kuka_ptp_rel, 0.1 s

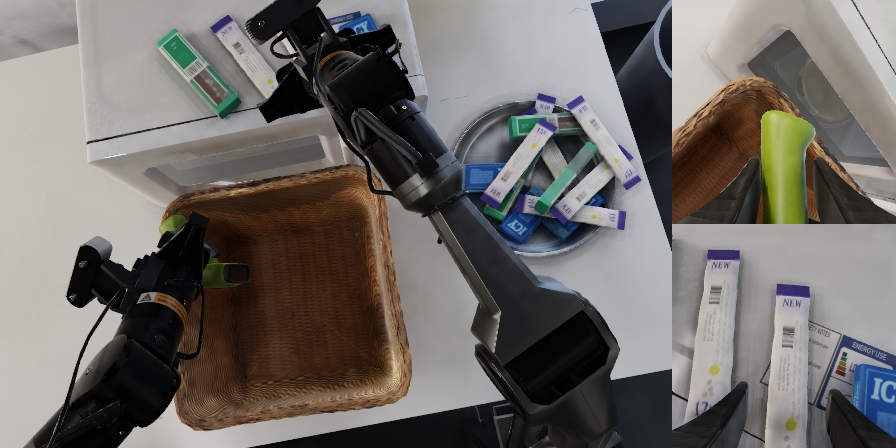R joints 24 114 -118 -3 60 3, 488 -70 287, 59 22 -78, 38 -93 3, 48. L joints -43 80 -66 37 55 -114, 309 116 257, 67 -3 -74, 57 -62 54, 31. Camera 158 -104 889, 22 6 -97, -16 -98 -10

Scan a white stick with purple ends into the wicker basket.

R: PTP_REL {A1 -0.03, A2 0.17, A3 1.22, A4 -0.08, A5 -1.48, A6 0.04}
R: GRIP(45.2)
L: GRIP(0.0)
